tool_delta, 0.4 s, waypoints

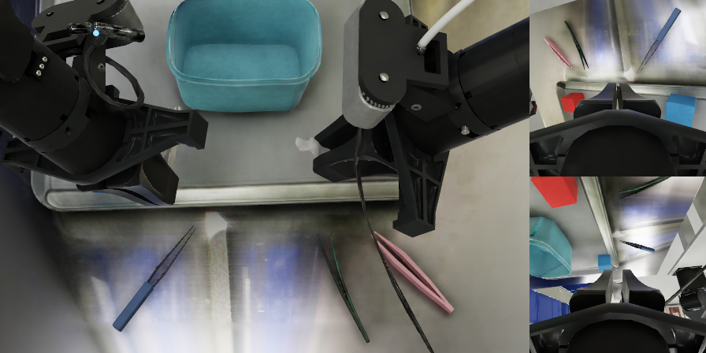R 68 569 263, -65 76 -2, -7 -8 -99, 11. L -68 596 247, 48 88 -8, -87 48 9, 3. Camera 713, 2 92 39, 100 -3 0

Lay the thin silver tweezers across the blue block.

R505503499498501500493 L485544500462494493497
